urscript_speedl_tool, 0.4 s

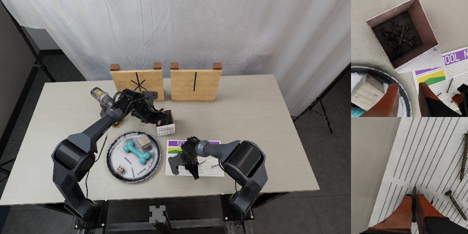R 57 927 308, 1 100 -1, -32 1 95, 5. L -89 772 459, 27 95 16, 94 -23 -27, 21. Camera 942, 0 85 53, 100 0 0

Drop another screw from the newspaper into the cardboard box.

speedl(in_tool([0.012, 0.055, -0.125, -0.02, 0.10, 0.29]), a=5) # right
rq_move(255) # right
speedl(in_tool([-0.222, -0.179, 0.026, 0.39, -0.01, -1.28]), a=5) # left
rq_move(198) # left
